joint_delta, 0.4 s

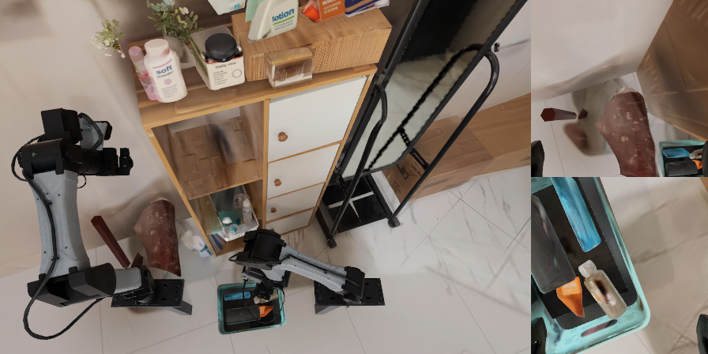R joints 73 162 45 45 0 -2, 82 -39 277, 8 28 -96, 96 -26 0, 95. L joints 13 77 99 -83 5 10, 280 359 864, 48 2 -88, 3 -100 0, 98. Camera -138 -42 1548, 48 -1 -88, -1 -100 1

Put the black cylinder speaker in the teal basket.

R453433476442500500504
